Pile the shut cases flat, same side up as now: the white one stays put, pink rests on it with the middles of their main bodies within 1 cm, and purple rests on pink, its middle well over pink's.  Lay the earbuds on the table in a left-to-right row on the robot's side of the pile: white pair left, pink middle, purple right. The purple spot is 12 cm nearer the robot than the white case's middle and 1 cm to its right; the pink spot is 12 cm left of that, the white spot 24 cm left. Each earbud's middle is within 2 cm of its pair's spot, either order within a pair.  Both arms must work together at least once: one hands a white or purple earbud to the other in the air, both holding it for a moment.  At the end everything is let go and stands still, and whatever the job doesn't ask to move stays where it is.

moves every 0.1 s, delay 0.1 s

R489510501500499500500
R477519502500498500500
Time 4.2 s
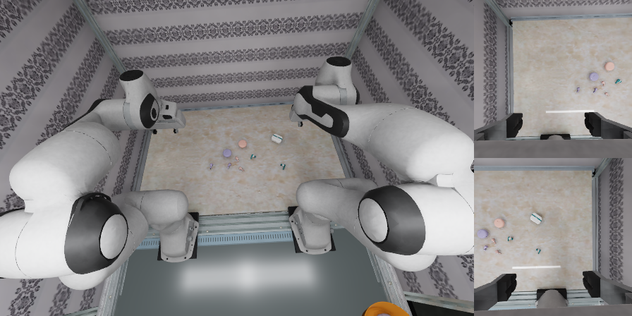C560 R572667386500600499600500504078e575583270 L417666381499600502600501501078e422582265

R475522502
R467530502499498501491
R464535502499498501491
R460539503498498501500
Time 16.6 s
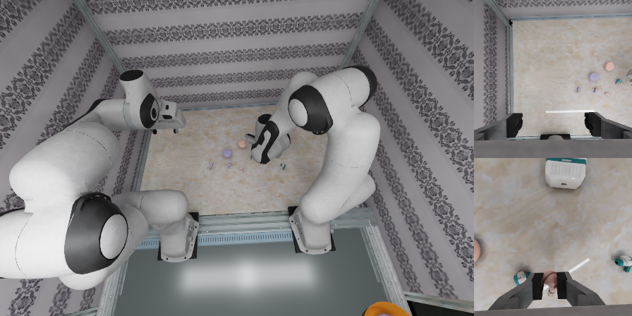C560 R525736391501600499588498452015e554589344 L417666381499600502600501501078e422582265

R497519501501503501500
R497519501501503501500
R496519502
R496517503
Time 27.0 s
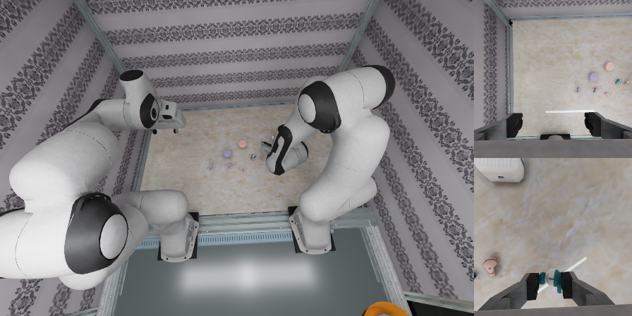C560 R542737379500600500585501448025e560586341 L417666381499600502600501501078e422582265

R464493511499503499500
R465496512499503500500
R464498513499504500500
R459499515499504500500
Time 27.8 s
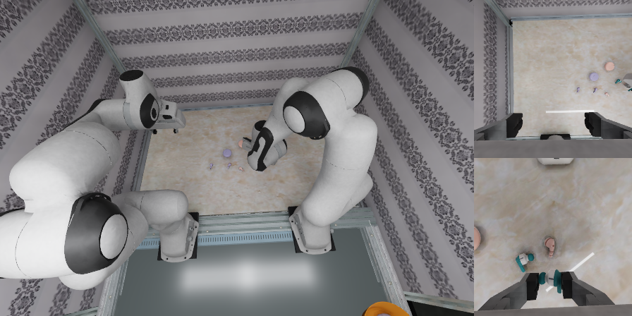C560 R518737385499600501582501442025e549589341 L417666381499600502600501501078e422582265

R467496515499504499500
R466497516499504499500
R465497517499504499500
R464496517499504499500
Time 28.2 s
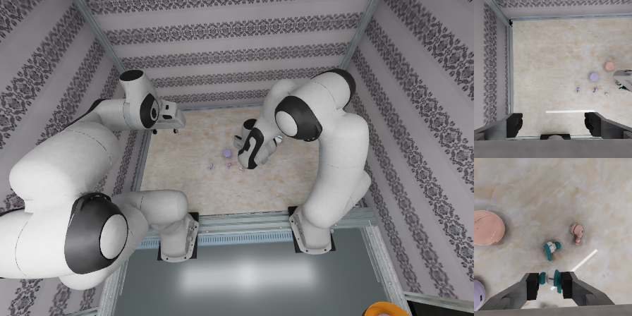C560 R507737388499600500579501439025e544591342 L417666381499600502600501501078e422582265

R468496515499503499500
R473499514500503499500
R479501512
R484502511
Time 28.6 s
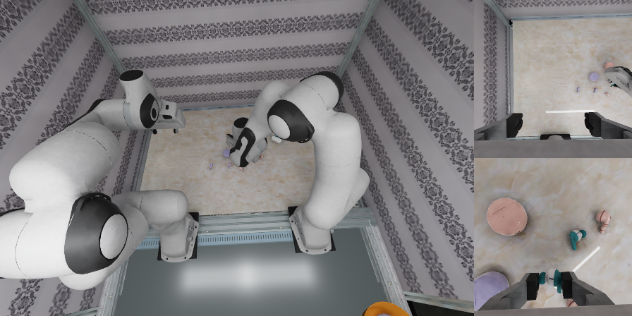C560 R497738390499600500577501437025e539594343 L417666381499600502600501501078e422582265

R490504509
R495504507
R499502506
R500501505
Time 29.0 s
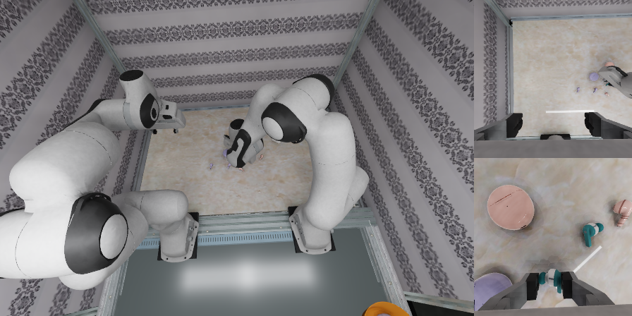C560 R494742391500600500577500436025e536597345 L417666381499600502600501501078e422582265

R500500505
R500497505
R500497505
R501497504
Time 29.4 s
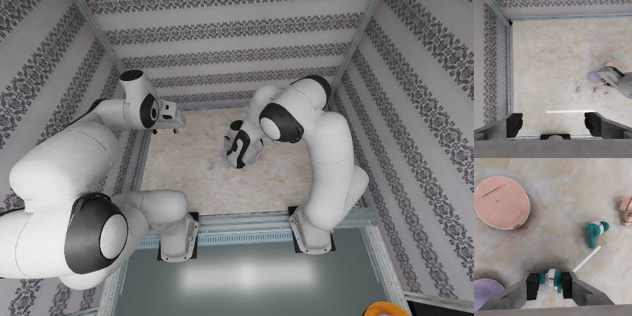C560 R494744391500600499577499436025e535599346 L417666381499600502600501501078e422582265

R501497504
R501497504
R501497504
R501497504
R501497503
R501498503
R500498502
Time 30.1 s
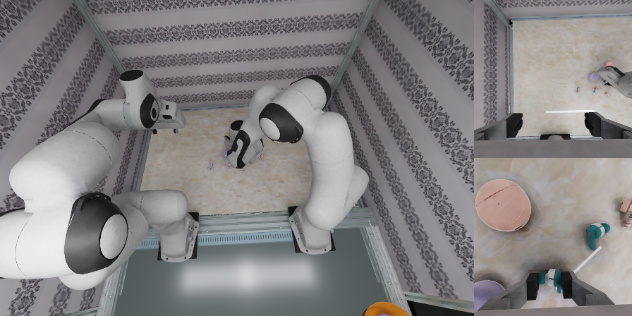C560 R494744392500600500577500436025e535599346 L417666381499600502600501501078e422582265

R500498501
R499498500
R499498500
R499498500
R499498500
R499498500
R499498500
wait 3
R501499499499501500514
R501499499499501500513
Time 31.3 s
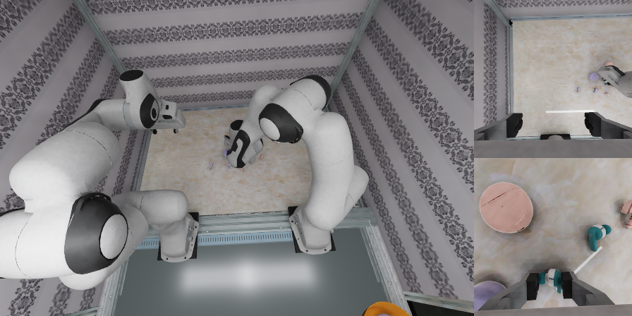C560 R494744392500600500577500436027e535599346 L417666381499600502600501501078e422582265

R501499499499500500509
hold
hold
hold
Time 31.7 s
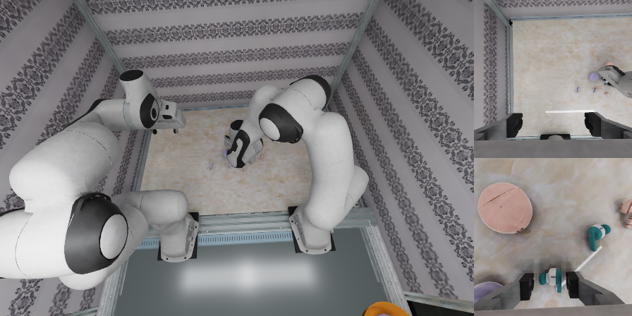C560 R494744392500600500576500435038e535599346 L417666381499600502600501501078e422582265

hold
hold
R501493498
R503487496
R503479496
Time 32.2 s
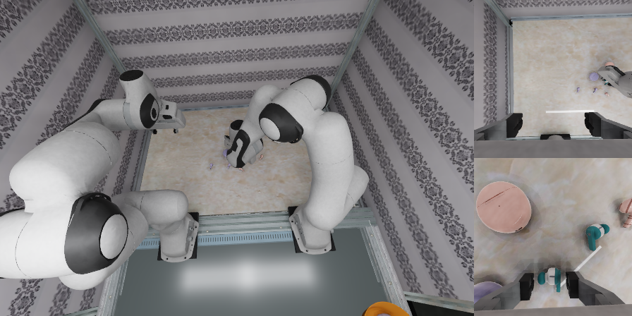C560 R494744392500600500576500435038e535599346 L417666381499600502600501501078e422582265

R503472496
R494474489500495500500
R485479482500490500500
R479489476501485500500
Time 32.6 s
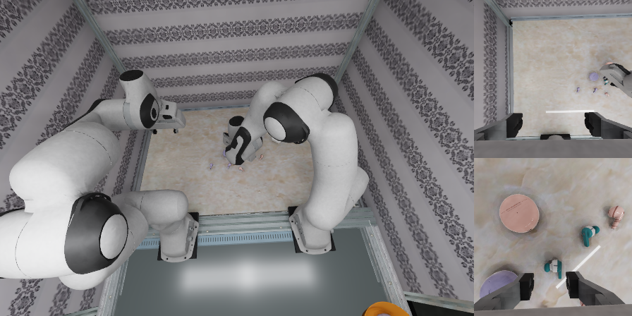C560 R492738392500600499577500436038e537595343 L417666381499600502600501501078e422582265

R477498475501484499500
R480503477501485499500
R485505482501486499500
R489506487501488499496
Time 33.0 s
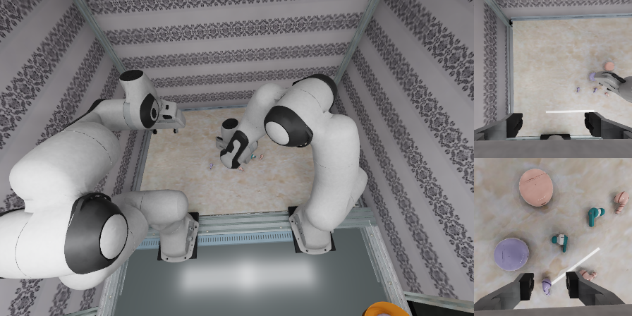C560 R485735385499600499584500446038e537594340 L417666381499600502600501501078e422582265

R492506492502490498500
R493507494502491498500
R493508495502492498500
R493508496502492499500
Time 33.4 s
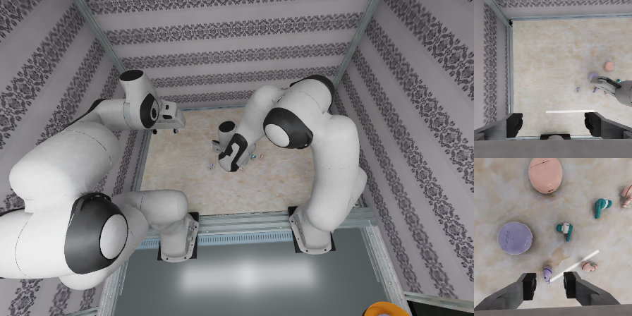C560 R482735382499600499588500452032e536594339 L417666381499600502600501501078e422582265

R493508496501492499500
R492509497501492499500
R494509499501494499500
R496509501502495499500
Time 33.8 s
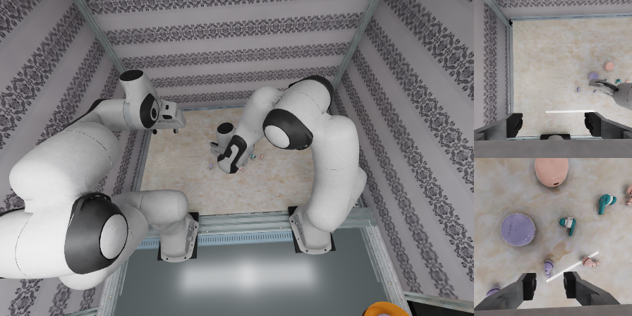C560 R480735380499600498590500456032e535594338 L417666381499600502600501501078e422582265

R498509502502496498500
R498508502502496498500
R498508502502496498500
R498508503502497499500
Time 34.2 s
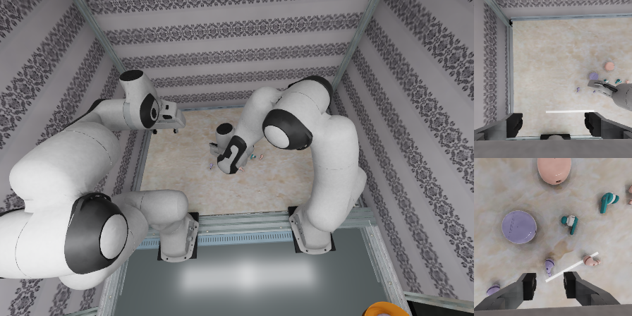C560 R479736380499600499591500458032e535594339 L417666381499600502600501501078e422582265

R499508503
R500506503
R500503502
hold
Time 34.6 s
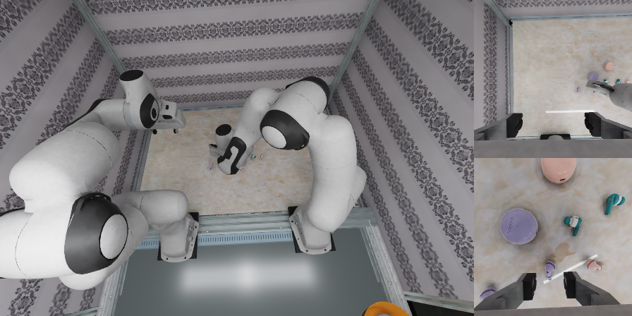C560 R479738380501600499592499460032e533595339 L417666381499600502600501501078e422582265

hold
hold
hold
hold
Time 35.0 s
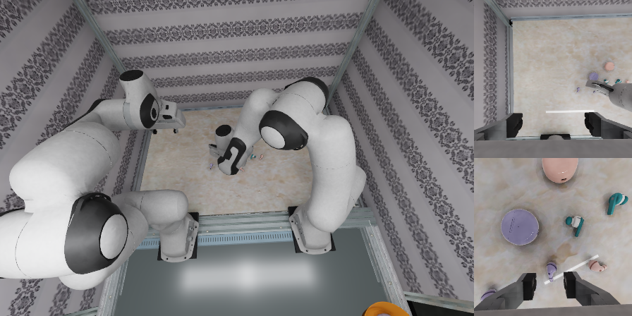C560 R479738380500600500592500460032e533596339 L417666381499600502600501501078e422582265

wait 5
R501504499500502500500
R501509499500504500500
R501513499500505500500
R500515499499505500500
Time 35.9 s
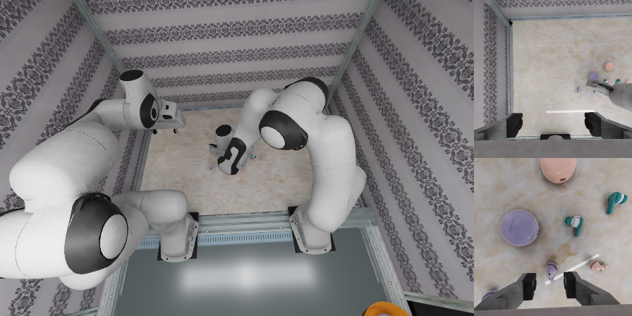C560 R479738381500600500591500458032e533596340 L417666381499600502600501501078e422582265

R500514498499503499500
R499514499
R498514500
R498514500
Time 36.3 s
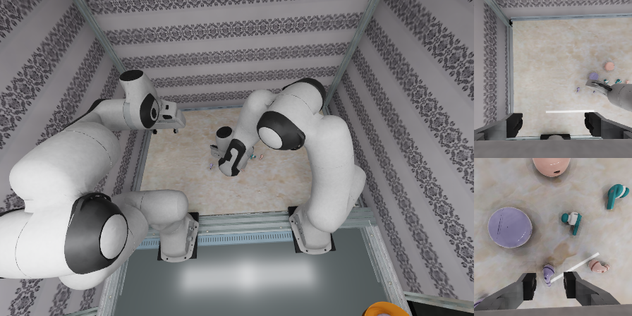C560 R480741380501600500589499455032e532597340 L417666381499600502600501501078e422582265

R497513501
R497511501
R497510501
R497508502
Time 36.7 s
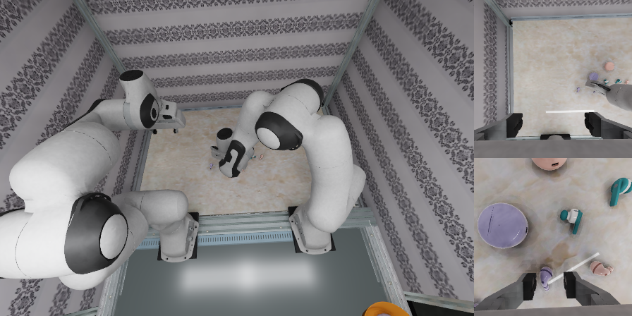C560 R480743379501600500589499455032e531598341 L417666381499600502600501501078e422582265

R496507502
R496507502500501501495
R496506502500501501495
R496506502500501500494
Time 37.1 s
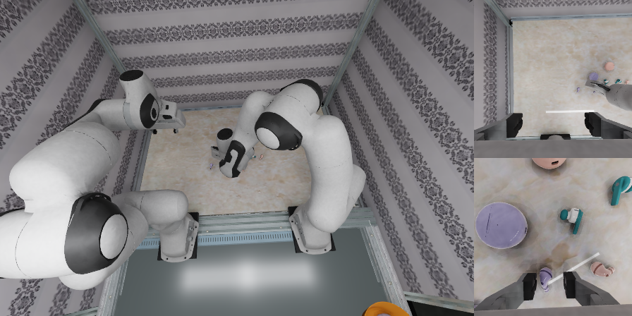C560 R480743379500600500589500455027e530599341 L417666381499600502600501501078e422582265

R497506501500501500494
R497504502500500500494
R497503501500500500494
R499502501499500500494
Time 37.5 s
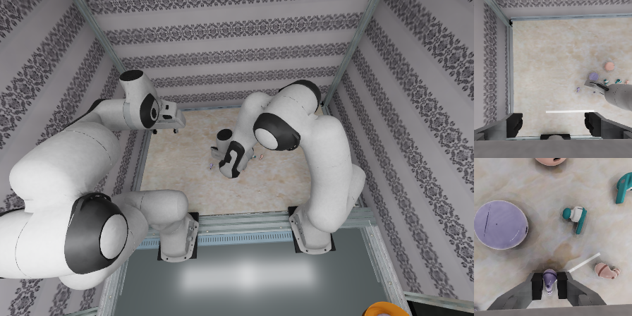C560 R480744380500600500589500455016e529600341 L417666381499600502600501501078e422582265

R500501500499500500495
R500501500499500500495
R501501499499500500495
R501501499499500500495
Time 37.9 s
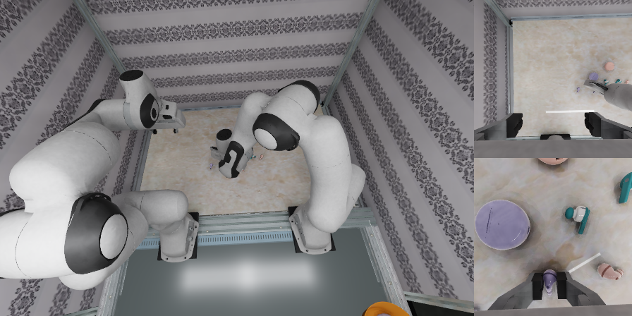C560 R479744380500600501589500455015e529600342 L417666381499600502600501501078e422582265

R501501499499500500507
hold
hold
hold
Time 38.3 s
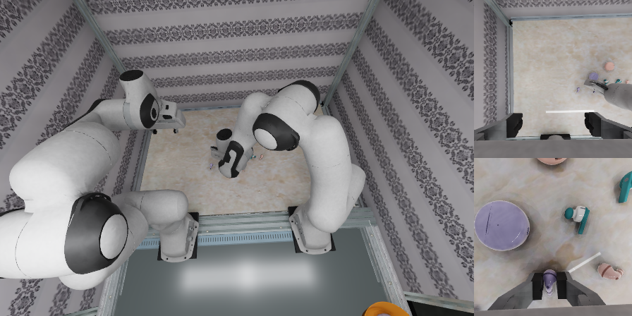C560 R479744380500600500589500454015e529600342 L417666381499600502600501501078e422582265

hold
hold
hold
hold
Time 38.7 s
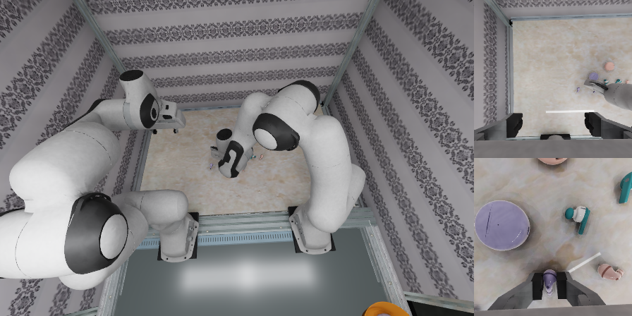C560 R479744380500600500589500455015e529600342 L417666381499600502600501501078e422582265

hold
hold
hold
hold
hold
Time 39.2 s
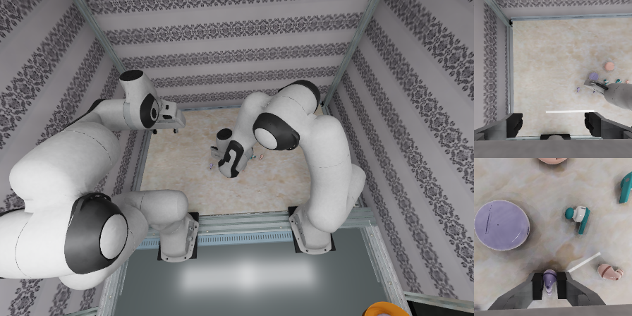C560 R479744380500600500589500455015e530600342 L417666381499600502600501501078e422582265

R503494497
R505488495
R507476496
R508464497
R522464500501497501500
R535465504502494501500
R544470505502493502500
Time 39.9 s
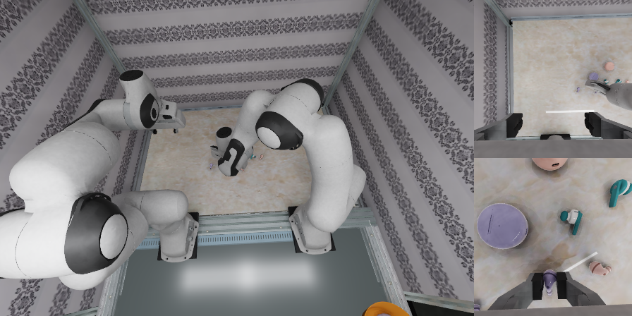C560 R481741380502600498590498456015e532598341 L417666381499600502600501501078e422582265

R550476505502493502500
R551480504503492502500
R551482504503491503500
R538483502504493503500
